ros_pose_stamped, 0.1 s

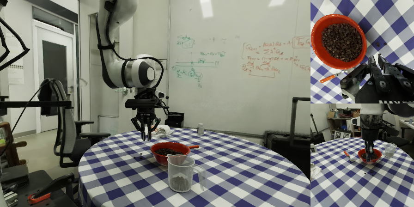R 528 99 85, 3 -1 -100, -52 85 -3, 17. Camera 30 -375 298, 76 65 -9, 65 -76 2
pose: {position: {x: 0.5276, y: 0.0988, z: 0.0846}, orientation: {x: -0.271, y: 0.963, z: -0.010, w: 0.013}}
gripper: {position: 0.0170}

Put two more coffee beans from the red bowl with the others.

pose: {position: {x: 0.5341, y: 0.0612, z: 0.0884}, orientation: {x: -0.292, y: 0.956, z: 0.000, w: -0.002}}
gripper: {position: 0.0168}
